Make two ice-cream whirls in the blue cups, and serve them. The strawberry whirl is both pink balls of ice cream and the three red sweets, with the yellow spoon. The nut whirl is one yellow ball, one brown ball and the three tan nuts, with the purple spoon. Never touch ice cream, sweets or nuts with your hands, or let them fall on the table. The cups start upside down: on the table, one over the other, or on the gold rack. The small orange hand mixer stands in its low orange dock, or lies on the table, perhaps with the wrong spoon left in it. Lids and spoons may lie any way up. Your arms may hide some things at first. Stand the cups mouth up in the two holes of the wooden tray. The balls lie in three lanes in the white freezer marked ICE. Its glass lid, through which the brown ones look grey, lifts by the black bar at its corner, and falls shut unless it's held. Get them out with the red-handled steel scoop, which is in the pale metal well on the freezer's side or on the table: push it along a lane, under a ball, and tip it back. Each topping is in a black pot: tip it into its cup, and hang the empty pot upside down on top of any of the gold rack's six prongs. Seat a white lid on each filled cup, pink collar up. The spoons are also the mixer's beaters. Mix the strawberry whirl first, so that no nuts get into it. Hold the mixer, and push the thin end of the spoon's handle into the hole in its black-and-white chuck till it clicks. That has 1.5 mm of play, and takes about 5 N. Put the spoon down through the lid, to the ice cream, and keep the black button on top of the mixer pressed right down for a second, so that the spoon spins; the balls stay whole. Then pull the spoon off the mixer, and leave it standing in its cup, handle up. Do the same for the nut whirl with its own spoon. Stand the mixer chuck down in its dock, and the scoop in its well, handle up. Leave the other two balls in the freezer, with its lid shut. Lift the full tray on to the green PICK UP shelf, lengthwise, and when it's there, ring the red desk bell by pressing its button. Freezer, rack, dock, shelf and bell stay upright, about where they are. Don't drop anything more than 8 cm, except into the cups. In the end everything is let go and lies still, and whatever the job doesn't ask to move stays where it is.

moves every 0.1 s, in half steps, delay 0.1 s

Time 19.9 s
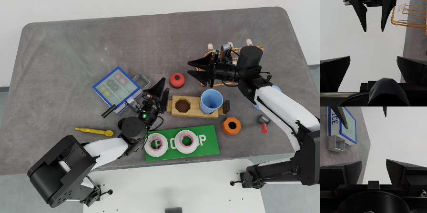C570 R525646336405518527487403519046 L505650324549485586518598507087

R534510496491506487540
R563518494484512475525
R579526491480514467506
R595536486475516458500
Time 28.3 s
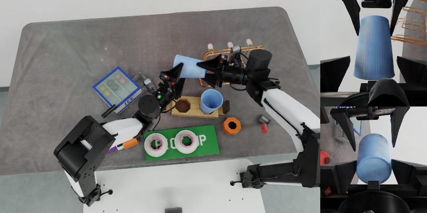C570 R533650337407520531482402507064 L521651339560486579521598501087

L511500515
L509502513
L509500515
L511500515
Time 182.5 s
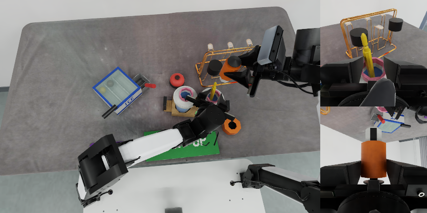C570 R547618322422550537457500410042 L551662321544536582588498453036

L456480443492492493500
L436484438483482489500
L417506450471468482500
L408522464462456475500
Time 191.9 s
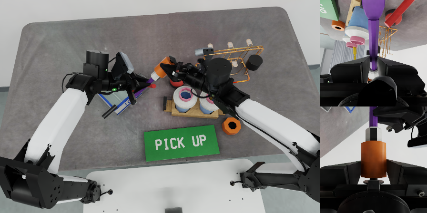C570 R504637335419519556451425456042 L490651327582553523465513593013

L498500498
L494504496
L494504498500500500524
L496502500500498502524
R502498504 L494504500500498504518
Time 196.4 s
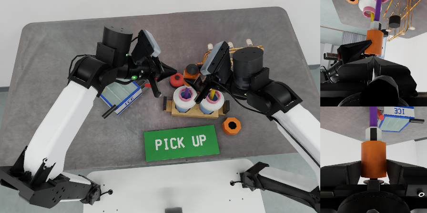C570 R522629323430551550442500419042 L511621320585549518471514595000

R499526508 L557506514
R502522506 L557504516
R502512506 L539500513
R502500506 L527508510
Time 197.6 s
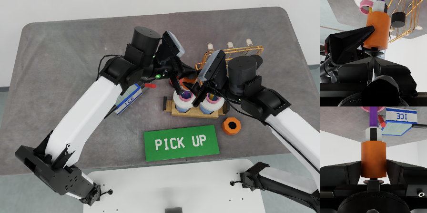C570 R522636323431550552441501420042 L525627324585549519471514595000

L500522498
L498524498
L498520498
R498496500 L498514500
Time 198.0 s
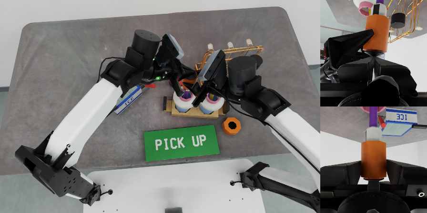C570 R522636323431550552440501420042 L525629324586548519472513595000

L498512498
L498514498
L498514500
L498514498
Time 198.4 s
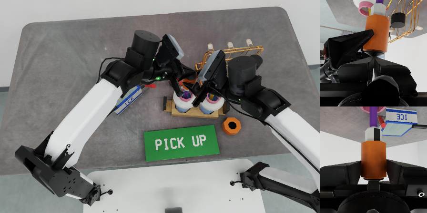C570 R522636323431550552440501420042 L525629324586547519472513595000

L498512498
L498508500
L498508500
L498508500
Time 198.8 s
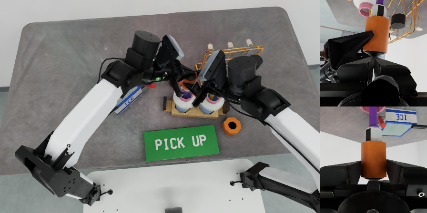C570 R522636323431551551441501419042 L525630324586548519472514595000

L498506500
R500496502 L498506498
R500496502 L498506498
R500496502 L498504500
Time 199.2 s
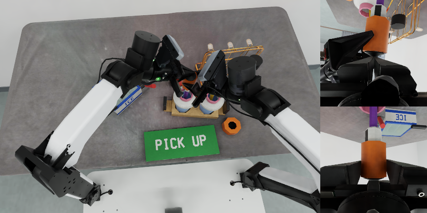C570 R522637323431551551441500419042 L525630323586548519472514595000

R500496502
R500496502
R500496502
R500502502 L500508500
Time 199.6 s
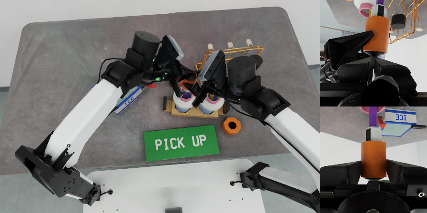C570 R522637323431551551441500419042 L525630323586548518472514595000

R500506502 L500512500
R500504502 L500510500
L500506500
hold
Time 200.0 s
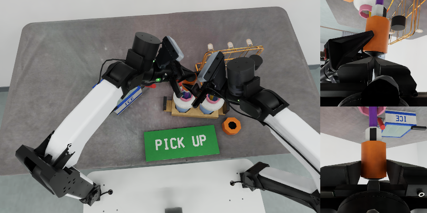C570 R522638323431551551441500419042 L525631323586548518472514595000

hold
hold
hold
L498484500
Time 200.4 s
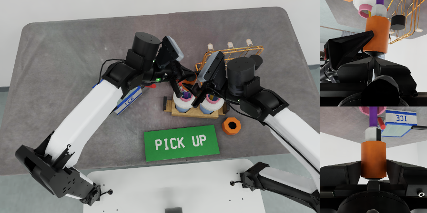C570 R522638323431551551441501420042 L525631324586548519472514595000

L498462498
L496444498
R504510498494500496490 L494434496
R506514498494500494490 L468454492502502496500
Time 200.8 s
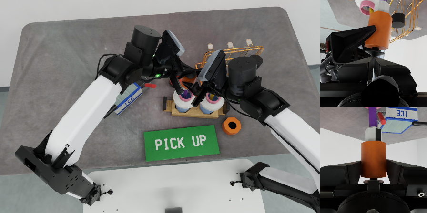C570 R521635324429547553441502419042 L524626323584551518470516594000

R506524494490500493490 L443470490507504492500
R505524492490500493490 L448476493509504491500
R502516496494500496490 L468496504513510483536
R502516496494500498490 L479520513516514477536
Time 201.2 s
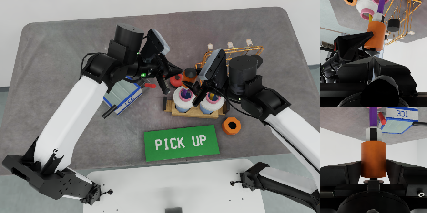C570 R521635324430548552441502419042 L514626322584551517470517594005

R502514496 L478530523518514473526
R502508496 L492526524522518473506
R502504496 L505524520524522474500
R502498498 L509532521524522474500
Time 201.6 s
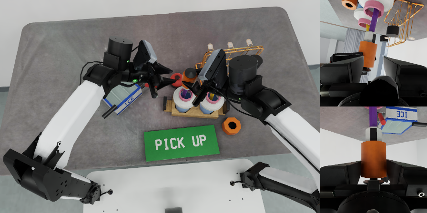C570 R521635324430549552442501419042 L510638325590542512479518596036

R502494498 L513532509523522480500
R502490498 L520520497523522484500
R500488500 L523508491523520488500
R500482504 L521504491521518489500
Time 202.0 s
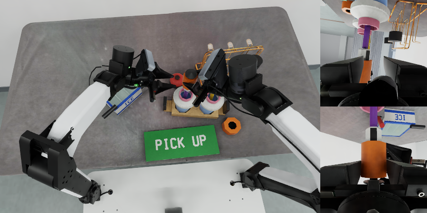C570 R522636323431552550442500419042 L512649326594535505490513599036

R498476506506502502490 L516498495519514491500
R498478506508502505490 L514494495517514491500
R496482506506500504490 L514490495515512491500
R496482504506500504490 L514488495513510491500
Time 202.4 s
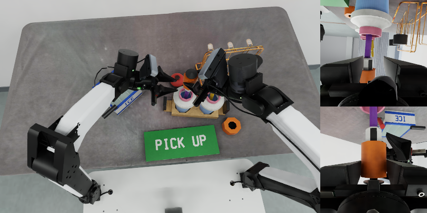C570 R522635323432553550441500419042 L514654325594533500497509600036

R496482504506500504490 L514488495513510493500
R496480504506500504490 L512488495513510493500
R496482504506500504490 L512488495513510493500
R496486504 L512484495511508493500
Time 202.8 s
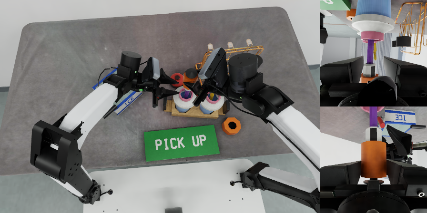C570 R522634323431552551441500419042 L516656324594533497500507600036

R498494502 L510482497511506493500
L506478500511506493500
L504478502511504493500
L506476502509504493500
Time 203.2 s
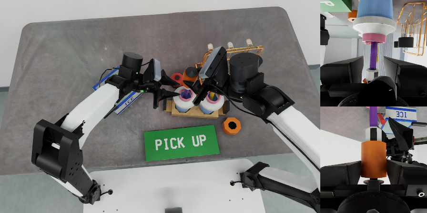C570 R522633323431551551441501419042 L517657323594534496502506600036

L506476502509504493500
L504480502507504492500
L502486502504502496500
L502490500
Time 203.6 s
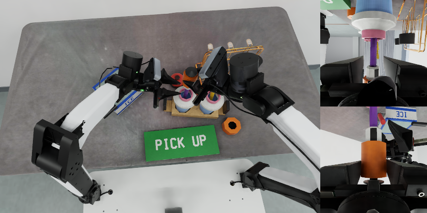C570 R522633323431550551441501419042 L517655323595531495504503600036

L500496500
hold
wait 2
L516504499
L534510496
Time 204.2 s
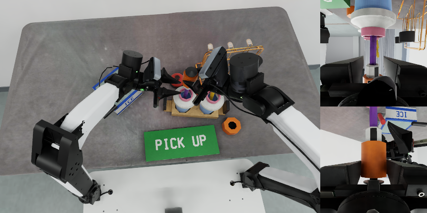C570 R522633323431550551441501419042 L518654323595531495504502600036

L544514499
L544518501498498500500
L526512504498496500464
L510506507498496500464
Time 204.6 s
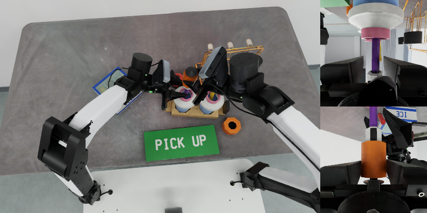C570 R522633323431550551441501419042 L525656322595530494506502600029

L502504506498498500480
L500504502498500500488
L500504500498500500488
L500504500498500500488
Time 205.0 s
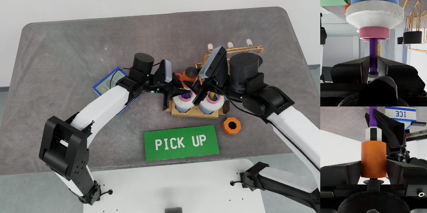C570 R521633323430550551441500419042 L526656322595530495504502600014

R502482502 L500516502
R502464502 L500526500
R500450500 L498532502
R500442502506500502490 L496540504496496506490
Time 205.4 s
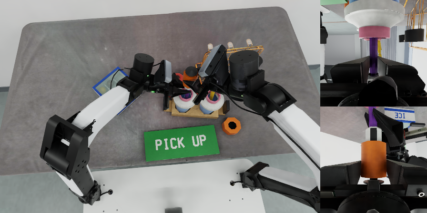C570 R522631323431552550441500419042 L527657322596528494506501600014

R500458500 L498528504
R500484496 L500516506
R500492496 L498514506
R500490496 L497512508502496504490
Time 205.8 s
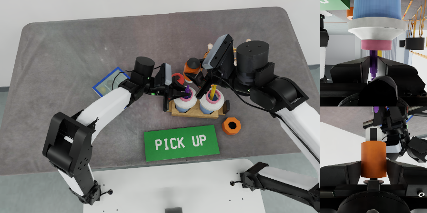C570 R522622324431549552440502420042 L526661321596529493507503600014

R500488496 L497510508502494504490
R498488496 L497508508502494504490
R498490496 L497506508
R500492496 L497506508
